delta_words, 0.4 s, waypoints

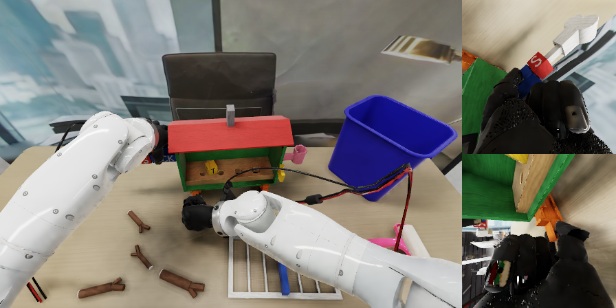R -107 585 332, -7 71 70, 100 3 8, 14, tips -17 -139 201, -14 -157 194, -21 -125 110, -6 -125 109, 8 -117 98. L -207 451 426, -3 100 0, -12 -1 99, 26, tips -15 124 206, -4 159 198, -19 123 108, -9 124 94, 8 116 92. Camera 612, 0 72 69, 100 0 0

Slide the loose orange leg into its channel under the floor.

R left 1 up 1 away 13 tipaway 0 close 14t500500500i500500500 L right 0 tipaway 0 close 26t500500500i500501500
